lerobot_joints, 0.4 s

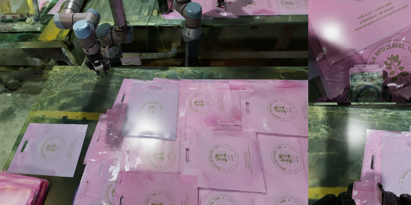R joints 71 -96 104 -98 -90 0, 466 -351 277, 0 0 -100, 32 95 0, 43. L joints 195 -93 136 -133 -89 61, -227 644 67, 0 -1 -100, -71 71 -1, 57. Camera 1353 -131 1162, -57 2 -82, 20 97 -11
{"right_j1.pos": 70.8, "right_j2.pos": -95.6, "right_j3.pos": 104.0, "right_j4.pos": -98.1, "right_j5.pos": -90.0, "right_j6.pos": 0.2, "right_grip.pos": 49, "left_j1.pos": 195.5, "left_j2.pos": -92.9, "left_j3.pos": 136.0, "left_j4.pos": -132.8, "left_j5.pos": -89.4, "left_j6.pos": 61.0, "left_grip.pos": 65}

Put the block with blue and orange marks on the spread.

{"right_j1.pos": 70.8, "right_j2.pos": -95.6, "right_j3.pos": 104.0, "right_j4.pos": -98.1, "right_j5.pos": -90.0, "right_j6.pos": 0.2, "right_grip.pos": 50, "left_j1.pos": 176.8, "left_j2.pos": -107.5, "left_j3.pos": 137.4, "left_j4.pos": -119.4, "left_j5.pos": -89.5, "left_j6.pos": 49.0, "left_grip.pos": 20}
